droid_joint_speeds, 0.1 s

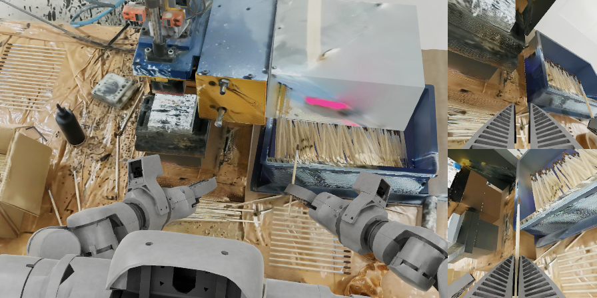R joints -97 -21 18 -129 96 -60 -25, 431 -122 164, 61 58 -54, -2 -67 -74, 5. L joints 101 4 -3 -144 -61 62 26, 428 55 160, 69 -42 -58, -4 -83 56, 18. Camera -172 -56 1147, 57 7 -82, 12 -99 0

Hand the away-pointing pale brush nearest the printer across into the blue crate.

[0.17, -0.29, 0.14, 0.37, 0.09, -0.05, 0.24, 0.99, 0.04, 0.32, 0.02, 0.00, -0.01, -0.22, 0.19, 0.84]
